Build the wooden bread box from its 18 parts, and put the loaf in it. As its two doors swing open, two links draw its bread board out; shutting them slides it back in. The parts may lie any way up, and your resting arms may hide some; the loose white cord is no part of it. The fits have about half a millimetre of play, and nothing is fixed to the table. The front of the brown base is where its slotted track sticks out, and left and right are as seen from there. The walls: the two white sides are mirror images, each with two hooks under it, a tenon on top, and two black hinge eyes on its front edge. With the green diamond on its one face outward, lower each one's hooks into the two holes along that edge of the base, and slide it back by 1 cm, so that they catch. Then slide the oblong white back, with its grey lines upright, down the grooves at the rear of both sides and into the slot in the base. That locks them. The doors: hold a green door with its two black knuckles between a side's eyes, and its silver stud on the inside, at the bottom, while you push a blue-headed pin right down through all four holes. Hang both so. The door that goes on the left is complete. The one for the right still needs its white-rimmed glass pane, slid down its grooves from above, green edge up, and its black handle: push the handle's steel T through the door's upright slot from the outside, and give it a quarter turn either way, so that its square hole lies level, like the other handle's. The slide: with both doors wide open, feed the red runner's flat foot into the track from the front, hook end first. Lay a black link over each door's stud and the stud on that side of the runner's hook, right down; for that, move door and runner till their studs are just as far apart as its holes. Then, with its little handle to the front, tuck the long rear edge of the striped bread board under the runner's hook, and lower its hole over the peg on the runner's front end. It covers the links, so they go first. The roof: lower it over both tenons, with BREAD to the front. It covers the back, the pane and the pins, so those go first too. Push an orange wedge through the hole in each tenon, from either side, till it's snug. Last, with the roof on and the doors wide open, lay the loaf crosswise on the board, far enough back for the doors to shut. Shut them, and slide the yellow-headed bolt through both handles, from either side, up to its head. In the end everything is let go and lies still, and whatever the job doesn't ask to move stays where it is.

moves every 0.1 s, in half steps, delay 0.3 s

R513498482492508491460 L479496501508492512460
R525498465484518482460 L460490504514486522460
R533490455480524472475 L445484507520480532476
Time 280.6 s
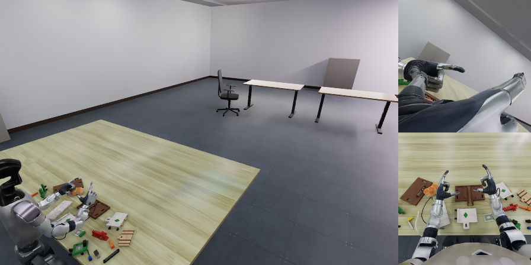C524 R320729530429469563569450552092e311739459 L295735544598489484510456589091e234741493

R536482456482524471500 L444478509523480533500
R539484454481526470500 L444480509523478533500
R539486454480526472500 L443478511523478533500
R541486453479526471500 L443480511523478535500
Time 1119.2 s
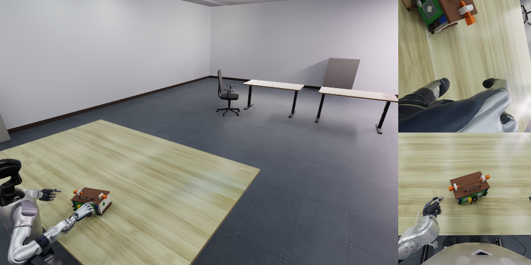C524 R354725482516562577553429546040e313718407 L270737537584513552452562562040e209725502

L486488511518502513500
L488486510516502514500
L488486510519502514500
L485484514521504518500
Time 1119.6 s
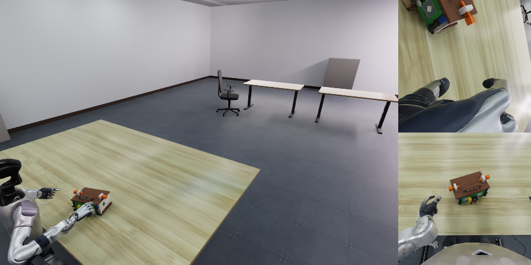C524 R354725482516562577553429546040e313718407 L269736538585515551449552569040e207723503

L487486513519502514500
Re494508502 L489488509513500509500e497500495
Re494508502 L494490506507498503500e499506491
L494492506
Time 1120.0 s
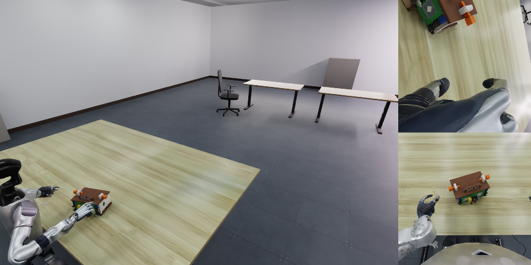C524 R354725482516562577553429546040e313718407 L267735539585518549448541575040e206722504

L495492508
L496496505
L496496505
L497498502
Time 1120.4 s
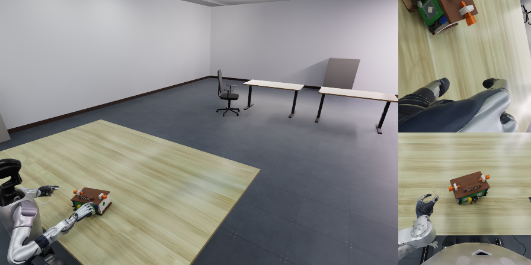C524 R354725482515562577554429546040e312719407 L267734540585519549447537576040e206722503

L497498502
hold
L494492506512504511500
L489486509523508521500
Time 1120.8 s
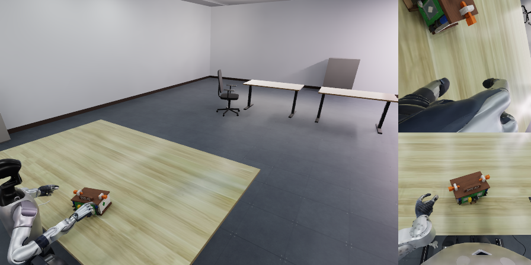C524 R354725482516562577553429546040e312719407 L267733540585518550447537576040e206721503

L485482514531510530500
L485480514532510532500
L487480513532510532500
L489480512532512532500e490484499
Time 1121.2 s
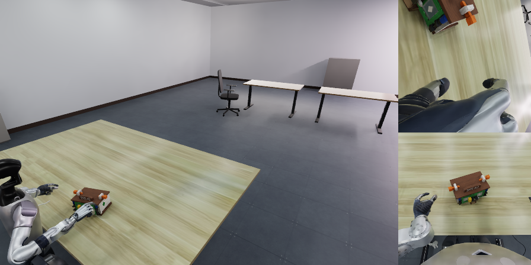C524 R354726482516562577553429546040e312719407 L265732541585521549447527580040e205719504

L489480512532512532500e491486496
L486478516533510533500
L486474516536510534500
L486476516533512533500
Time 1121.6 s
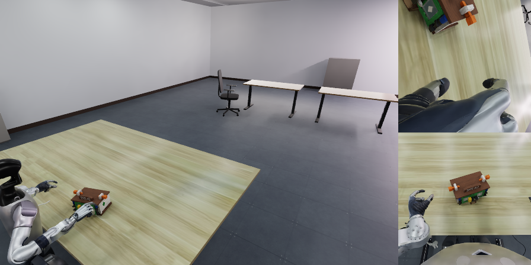C524 R354726482516562577553429546040e312719407 L263729543583529547451500587040e203714506

L486476516532512532500
L486476516532512532500e489468498
L487474518532512532500e491468496
L486472519533510533500
